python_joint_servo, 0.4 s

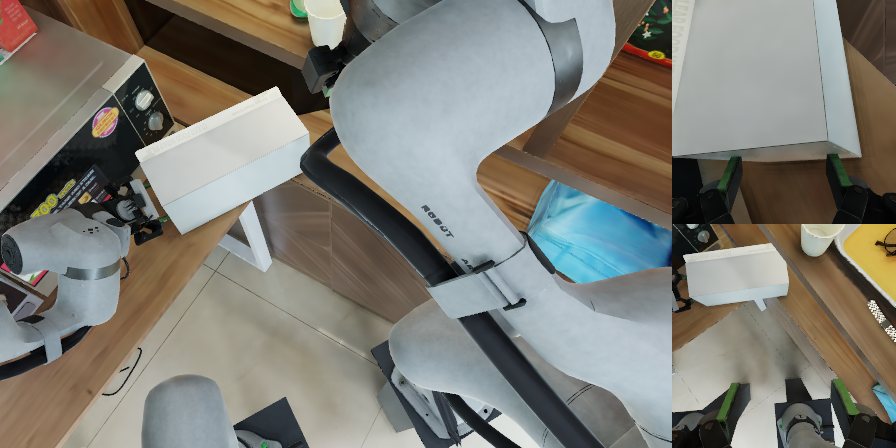R joints 2 -58 5 -124 0 91 10, 281 -174 603, 42 -3 -91, -4 -100 2, 74. L joints 73 50 -68 -139 -20 175 140, 573 153 86, 40 -63 -67, -88 -6 -47, 73. Camera -64 38 1037, 38 -20 -90, -47 -88 0
right.servo_j([0.028, -1.010, 0.093, -2.159, 0.007, 1.580, 0.173])
right.gripper.move(0.074)
left.servo_j([1.268, 0.870, -1.182, -2.418, -0.353, 3.055, 2.436])
left.gripper.move(0.073)

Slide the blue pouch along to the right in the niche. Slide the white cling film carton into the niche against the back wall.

right.servo_j([0.026, -1.010, 0.093, -2.159, 0.007, 1.580, 0.173])
right.gripper.move(0.075)
left.servo_j([1.251, 0.914, -1.175, -2.390, -0.337, 3.040, 2.462])
